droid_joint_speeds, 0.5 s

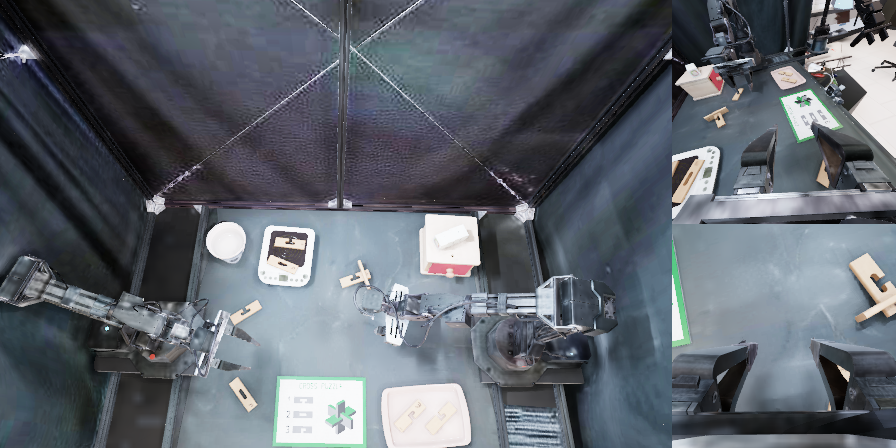R joints -10 -6 44 4 23 0, 54 -108 78, 5 46 -89, 98 -19 -4, 50. L joints -14 -56 77 0 -2 2, -62 206 185, -24 -91 -35, -96 27 -5, 50. Camera -222 7 1257, 43 0 -90, 2 -100 1

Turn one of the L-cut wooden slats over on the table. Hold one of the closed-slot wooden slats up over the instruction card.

[-0.19, -0.13, 0.12, -0.01, 0.25, -0.03, 0.24, -0.13, 0.09, -0.05, -0.05, 0.23, 0.11, 0.24]
